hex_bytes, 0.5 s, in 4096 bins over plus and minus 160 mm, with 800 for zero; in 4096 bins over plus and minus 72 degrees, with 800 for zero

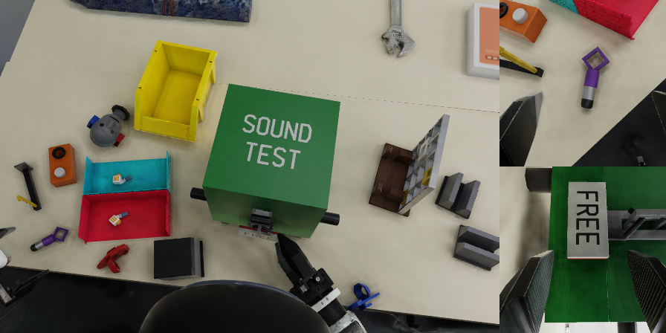R 52 616 133, -55 -1 83, 1 -100 0, 52. L -362 633 125, 40 68 61, 65 26 -71, 82. Camera 683, 0 92 40, 100 0 0

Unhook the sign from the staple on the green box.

8037F681380880080561F800800800800800800000
